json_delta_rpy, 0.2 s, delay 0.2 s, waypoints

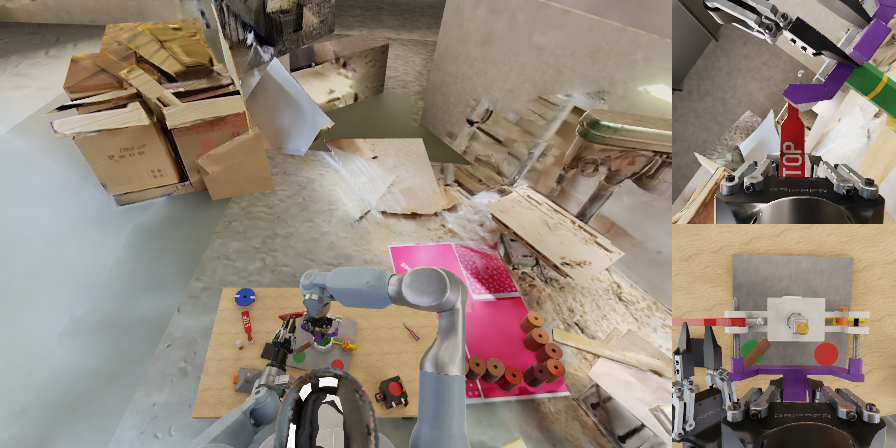R 438 29 564, -5 1 -100, -21 -98 0, 26. L 514 128 540, 98 -21 0, -12 -55 -83, 27. Camera -59 1 1676, 68 -3 -74, -1 -100 2

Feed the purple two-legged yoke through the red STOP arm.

{"right": {"position": {"x": -0.7, "y": 0.6, "z": 0.5}, "rotation": {"roll": -0.1, "pitch": 0.2, "yaw": 0.1}, "grip": 0.07}, "left": {"position": {"x": 0.3, "y": 0.6, "z": 0.7}, "rotation": {"roll": 0.0, "pitch": 0.0, "yaw": -0.1}, "grip": 0.36}}
